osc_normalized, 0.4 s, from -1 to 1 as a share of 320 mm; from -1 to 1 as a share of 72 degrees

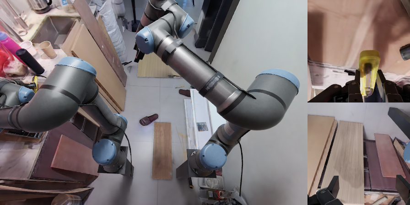R 432 136 303, -6 39 -92, -99 -14 0, 84. L 359 786 84, 54 17 -82, -30 95 0, 26. Camera -148 29 839, 50 1 -87, 4 -100 1

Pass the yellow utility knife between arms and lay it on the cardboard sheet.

[0.000, 0.000, 0.000, 0.000, 0.000, 0.000, -0.91, 0.000, 0.000, -0.072, 0.000, 0.000, 0.000, 1.00]
